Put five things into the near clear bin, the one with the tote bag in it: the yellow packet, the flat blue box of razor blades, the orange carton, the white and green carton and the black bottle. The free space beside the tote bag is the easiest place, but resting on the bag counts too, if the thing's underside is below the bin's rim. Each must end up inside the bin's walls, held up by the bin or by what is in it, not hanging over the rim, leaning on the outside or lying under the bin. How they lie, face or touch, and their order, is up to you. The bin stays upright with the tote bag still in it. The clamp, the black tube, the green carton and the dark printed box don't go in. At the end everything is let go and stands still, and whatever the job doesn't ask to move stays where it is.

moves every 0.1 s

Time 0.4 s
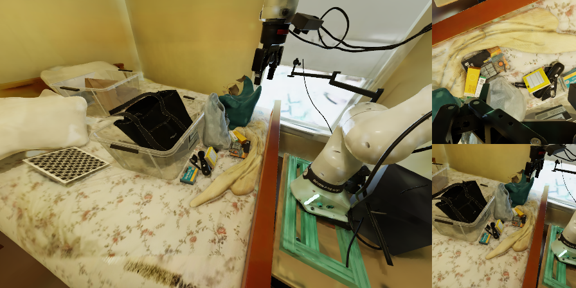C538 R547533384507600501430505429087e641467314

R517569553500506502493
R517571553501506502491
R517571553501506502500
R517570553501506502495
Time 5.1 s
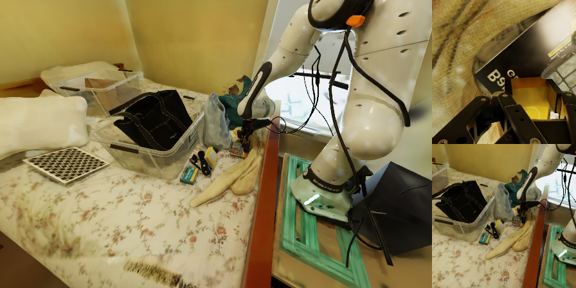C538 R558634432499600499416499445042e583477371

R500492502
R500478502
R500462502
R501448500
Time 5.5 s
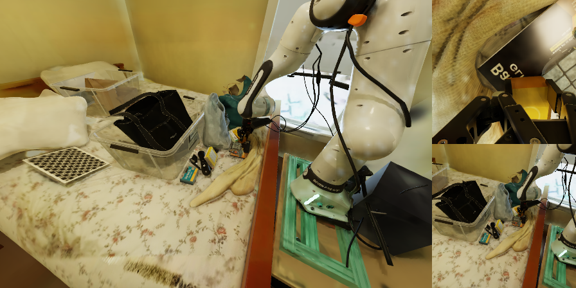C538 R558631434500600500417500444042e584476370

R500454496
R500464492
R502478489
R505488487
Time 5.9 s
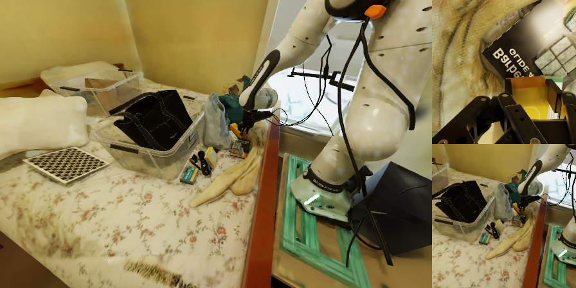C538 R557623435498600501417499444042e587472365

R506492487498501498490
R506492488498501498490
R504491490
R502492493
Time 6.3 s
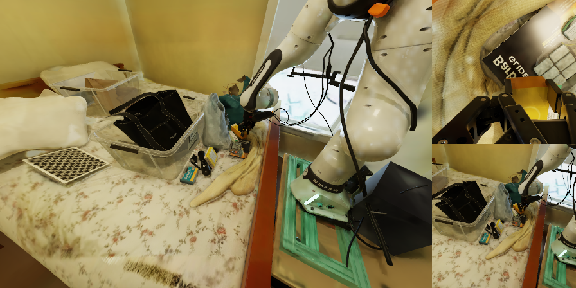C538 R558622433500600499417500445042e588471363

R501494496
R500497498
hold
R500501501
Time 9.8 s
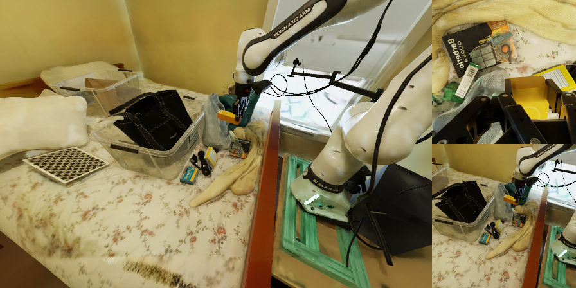C538 R535579404505600495446499416042e612460337

R433476443495485499490
R430478444495485498490
R427481447494485498490
R424484449494484498490
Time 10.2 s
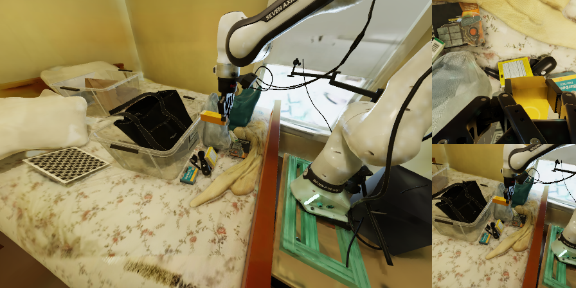C538 R515572389507600494461497408042e606461336

R420487453494485497490
R418490456494486497490
R414493460494487497490
R412496463494488498490
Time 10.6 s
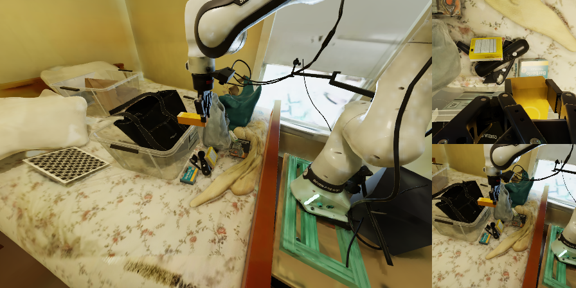C538 R492568377509599494474496403042e592463339

R410500466494489498490
R408502468494489497490
R411512471493488497490
R414522472493487496490
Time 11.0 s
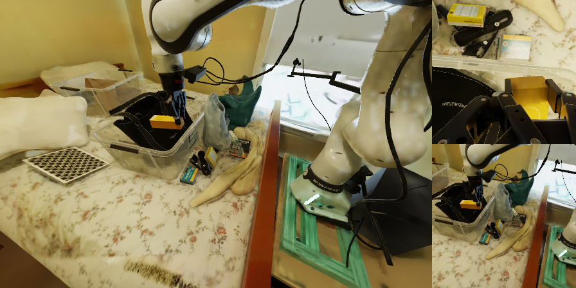C538 R468568369512599492485494401042e573472343

R431540479493491494490
R447554484492494492490
R466564490492497491490
R479568494493499491490
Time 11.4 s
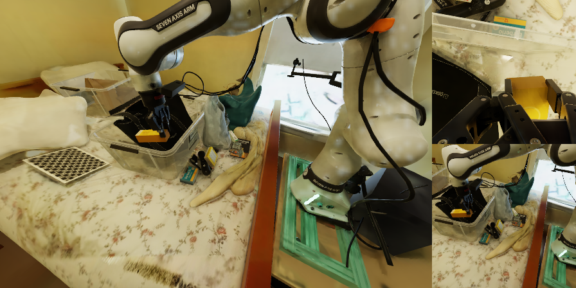C538 R454584367519598489489491401042e555486347

R487568495493499491490
R492566494493500492490
R494561495493500492490
R495557495492500492490
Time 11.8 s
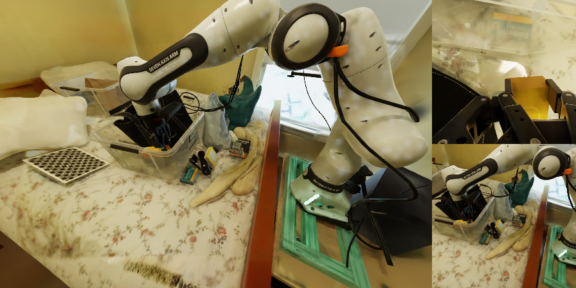C538 R454605367528595486487489401042e546499350

R496548496493500495490
R495541496494500498490
R497535496495500499490
R497533496496500501490
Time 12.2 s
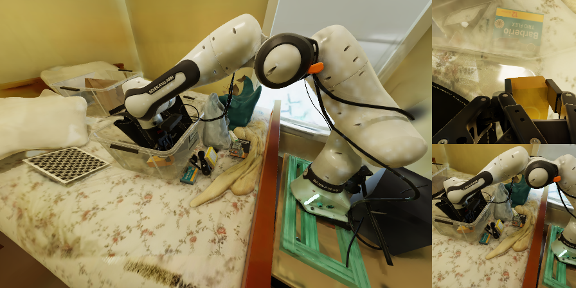C538 R455619368533593483486487402042e541509352

R496529496496500502490
R496528496496499502490
R496522496496499502490
R495517496497499503490
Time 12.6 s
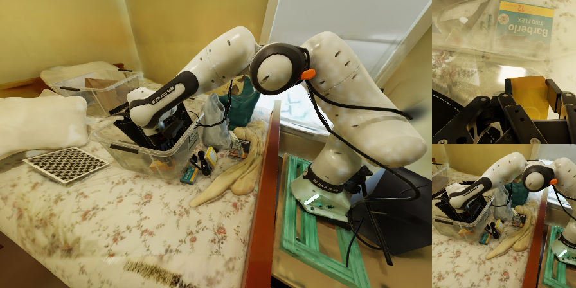C538 R456627369533593483486487402042e539513353

R494511495497500503490
R494505494497500503490
R494502494497500502516
R495501494497500502516
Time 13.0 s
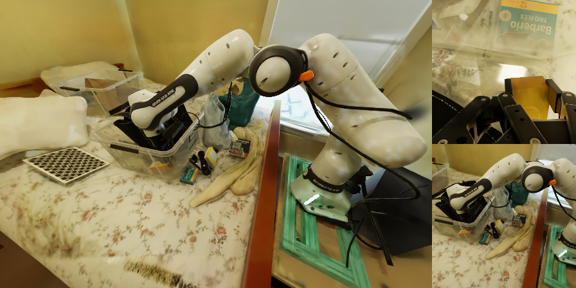C538 R456629369533593483486487402045e539514353

R495501493497499502516
R495501493497499502511
R496501493497500502500
R497501494
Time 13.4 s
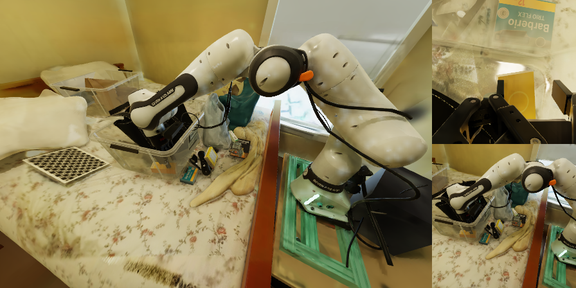C538 R455629369531593481487485402058e539514353

R498501496
R499501498
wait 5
R498485497
R497471494
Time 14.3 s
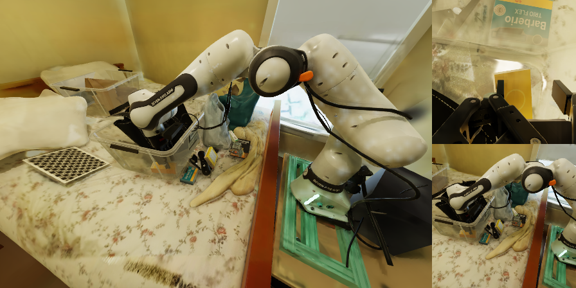C538 R453628368530593480487484402058e539513353

R496445491501499501500
R498423489501499501500
R502405490503499504500
R506397491505499506500
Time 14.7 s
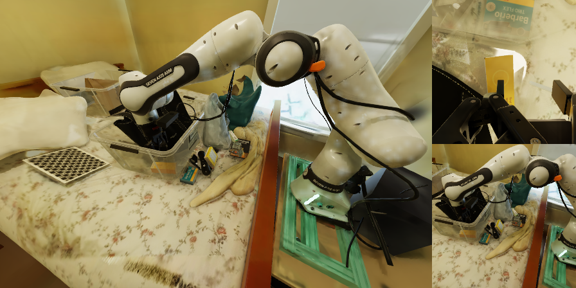C538 R448610366524595481490483402058e543505352

R519397495506499508500
R532401497507499508500
R557421507507506506500
R577439517507512505500
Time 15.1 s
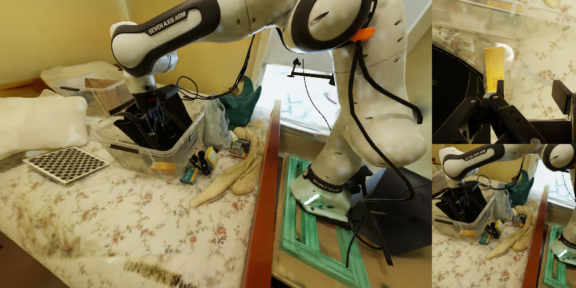C538 R450581366514598486491487401058e555487348

R595465529506516504500
R607484534505519503500
R612495533503520503494
R613498530503520503494
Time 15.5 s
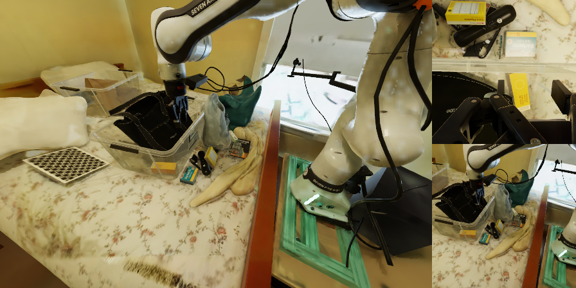C538 R474575378509599488476491403054e575471345

R610498527503520503493
R607496526503520503500
R603499528503521504500
R599502532503522505500
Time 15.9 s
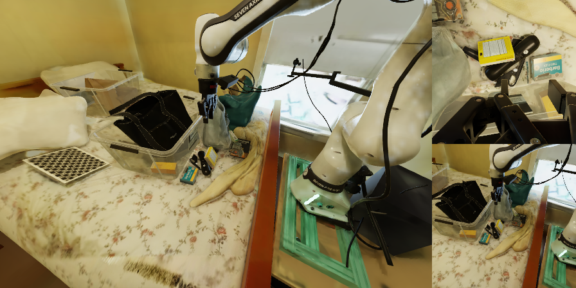C538 R501575389505599489458492410050e594463341

R593508538503523505500
R588513542503524505500
R580520547504524505500
R574525551504525504500
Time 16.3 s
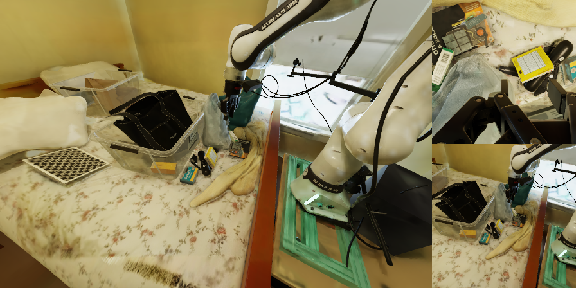C538 R525579405497600491439491422050e606461339

R567530555504525504500
R562534557504526503500
R551545556504525503500
R541556554503524503500
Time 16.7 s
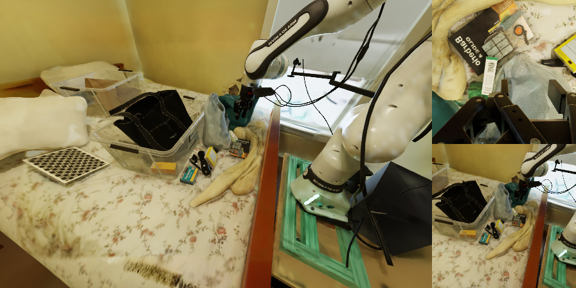C538 R543588424490599497421490439050e607462344

R522572543501517502500
R509583535500509500500
R498581525500504498500
R491574520
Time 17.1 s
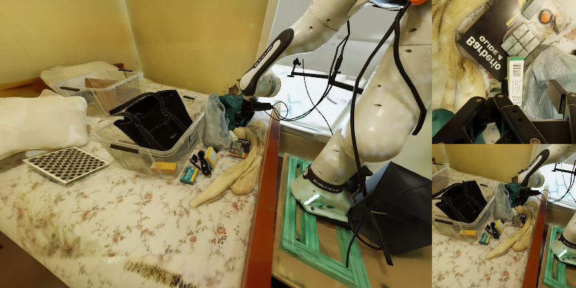C538 R547610433488599499415489449050e594466356

R490550513
R492528509
R496509507
R498498505
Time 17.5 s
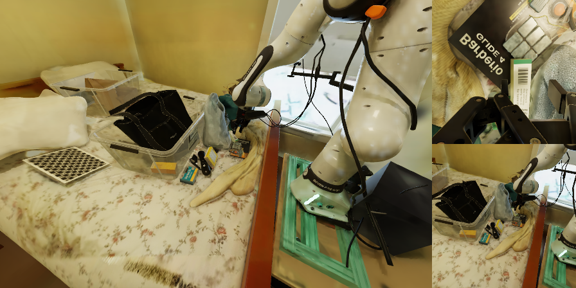C538 R545620435491600499414491449050e585472364

R500495503
R501496500
R501497498
R500497497
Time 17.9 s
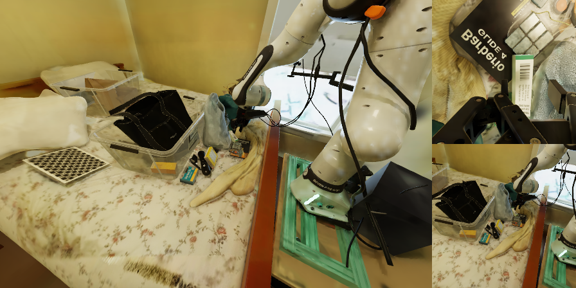C538 R545620436490599499414491449050e585472364

R500497497
R500497497
R501498497
R501499496
